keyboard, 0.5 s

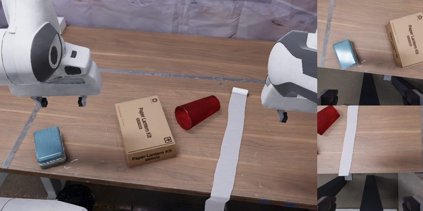R 309 536 473, 0 100 -1, 99 0 -14, 78. L -226 570 557, 4 100 2, 100 -4 -1, 78. Camera 833, 0 72 69, 100 0 0

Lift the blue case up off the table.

L> a76 f96 w32 q12 l5
